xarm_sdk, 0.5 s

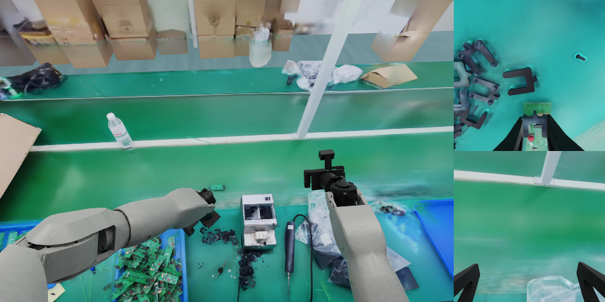R 598 -291 261, 78 -6 -63, 2 -99 13, 89. L 497 136 26, 0 1 -100, 72 70 0, 21. Base. Camera 163 63 979, 60 -2 -80, -2 -100 0
right.set_servo_cartesian([597.5, -290.9, 260.5, 168.5, -50.3, 10.3])
right.set_gripper_position(843)
left.set_servo_cartesian([497.0, 136.4, 25.8, 179.8, -0.4, 134.3])
left.set_gripper_position(196)
base.move(0.0, 0.0, 0.0)

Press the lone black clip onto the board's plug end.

left.set_servo_cartesian([494.7, 138.1, 24.2, 180.1, -0.4, 134.1])
left.set_gripper_position(99)
base.move(-0.3, 0.0, 0.0)
